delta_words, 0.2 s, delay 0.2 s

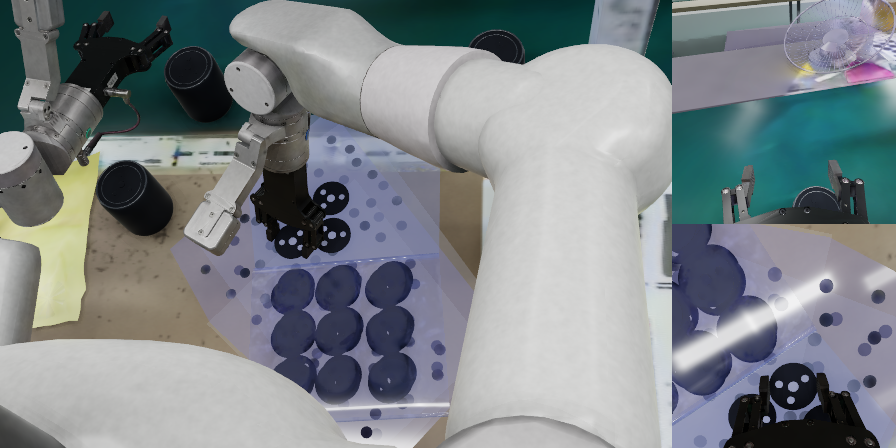R -222 838 370, -17 94 -30, -87 0 50, 44. L -382 686 591, 23 28 93, 97 1 -24, 71. Camera 856, -18 90 41, 98 19 0

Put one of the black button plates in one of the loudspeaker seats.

R up 28 away 4 close 6
